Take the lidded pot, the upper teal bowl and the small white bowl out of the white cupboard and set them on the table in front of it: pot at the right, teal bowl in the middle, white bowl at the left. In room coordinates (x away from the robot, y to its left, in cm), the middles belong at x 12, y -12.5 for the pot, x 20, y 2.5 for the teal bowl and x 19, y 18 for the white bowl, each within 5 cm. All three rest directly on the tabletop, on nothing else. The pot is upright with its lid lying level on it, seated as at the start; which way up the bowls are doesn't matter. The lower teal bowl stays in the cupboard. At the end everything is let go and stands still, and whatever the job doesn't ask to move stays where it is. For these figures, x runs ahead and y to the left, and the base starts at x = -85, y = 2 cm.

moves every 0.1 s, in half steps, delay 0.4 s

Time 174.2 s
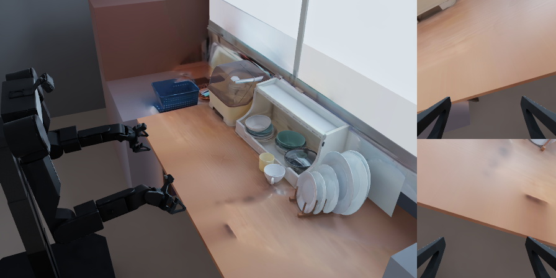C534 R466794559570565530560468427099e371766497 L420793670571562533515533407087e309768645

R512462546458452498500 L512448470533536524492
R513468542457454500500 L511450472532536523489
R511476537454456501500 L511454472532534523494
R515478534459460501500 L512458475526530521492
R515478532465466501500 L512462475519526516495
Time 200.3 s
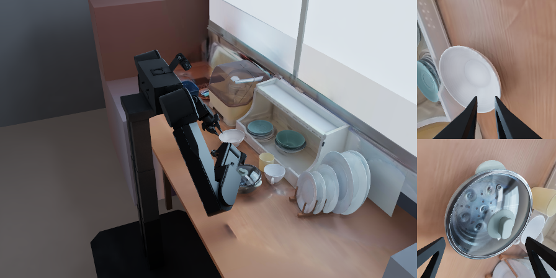C534 R529786602534589532561454565099e510740512 L517791690558582503419557487022e424745726

R525502432492502499500 L636480479500500504500
R523504447494502498500 L635482485502498505500
R508508464495502502500 L630486492505496504500
R509508467491504501500 L620494492505498504500
R506508479493504501500 L590520502505498504500
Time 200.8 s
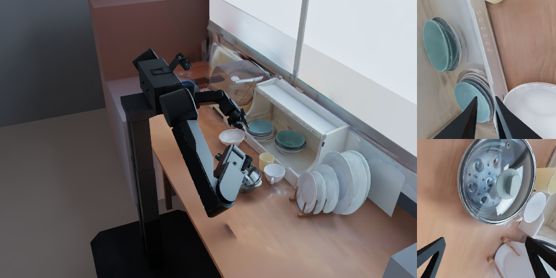C534 R535781586535588533559452565099e509724498 L553780682559581503420559489022e460747717

R506508479495504502500 L564540513503496503500
R507508481 L535548520502496505500
R507508481 L524542520504496506500
R505506483 L519512516
R502504490 L513494510
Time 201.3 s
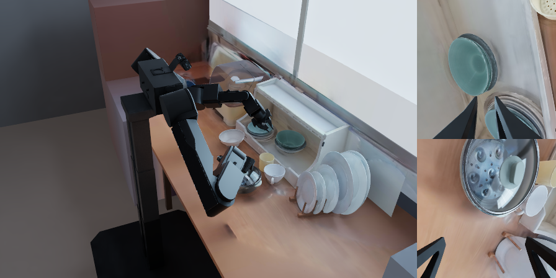C534 R536780584535588533559452565099e509720495 L579780677559581504420559490022e483739709

R499504493 L510488508
L510488508
L510488508
L507492505
L503496503
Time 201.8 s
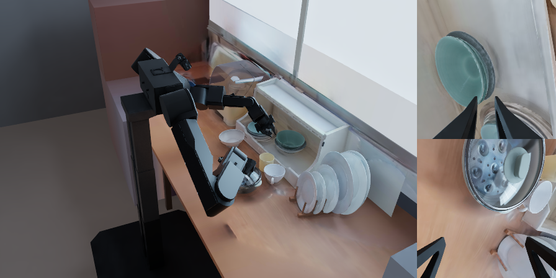C534 R537781581535589531560454565099e508719495 L582788679556582506418557490022e487737706

hold
hold
L504506501
L508514501504500501500
L508520501507500503500
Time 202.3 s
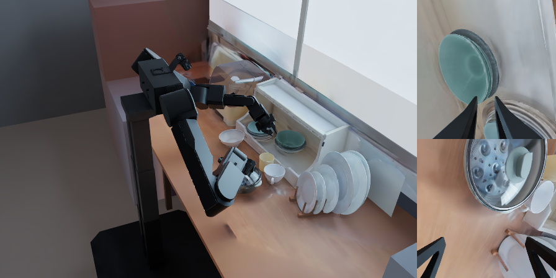C534 R536782581535589530560454565099e508719495 L583786680557582506419557490022e488736706

L510518496
L511520500
L513522505
L510524506
L509520504
L507516503
